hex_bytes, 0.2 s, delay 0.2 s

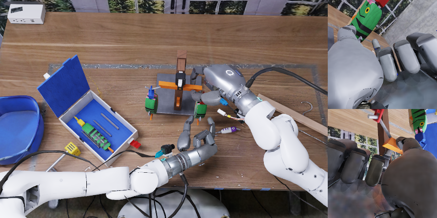R 80 891 458, -46 88 15, -7 13 -99, 11, tips -67 -151 223, -66 -169 224, -35 -148 128, -15 -150 123, 1 -156 118. L 116 1030 419, 10 -13 99, 99 0 -10, 43, tips -61 144 222, -60 196 222, -27 155 120, -5 155 118, 13 161 109. Camera 1195, 0 92 40, 100 0 0

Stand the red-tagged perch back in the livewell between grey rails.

8057FE803800800800FFF8008008008008008008008008008008008008008008008017FA84C800800800854800800800800800800800800800800800800800800800
